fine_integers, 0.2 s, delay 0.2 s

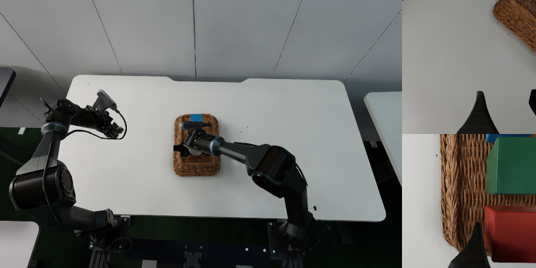R 292 16 100, 27 2 -96, 4 -100 -1, 63. L 337 314 211, 35 -32 -88, -69 -72 -1, 56. Camera -104 -11 970, 48 1 -88, 3 -100 0
29228,1592,10005,-30957,-593,-4254,6321,33662,31383,21077,26819,-10802,6783,5641

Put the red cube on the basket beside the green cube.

28132,909,16157,-30818,-506,-4312,8188,33682,31383,21078,26815,-10815,6782,5640
